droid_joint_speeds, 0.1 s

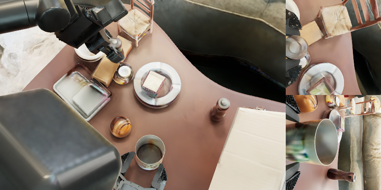R joints 10 -17 63 -68 -13 -34 -52, 259 -44 54, 94 8 -34, 9 -100 0, 81. L joints -54 47 -70 -89 74 52 11, 496 204 130, 35 -22 -91, -54 -84 0, 42. Camera 86 -119 1135, 30 16 -94, 48 -88 0

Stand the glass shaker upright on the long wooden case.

[0.00, 0.00, 0.00, 0.00, 0.00, 0.00, 0.00, 0.21, -0.09, -0.10, -0.05, 0.28, -0.16, -0.05, -0.23, 0.68]
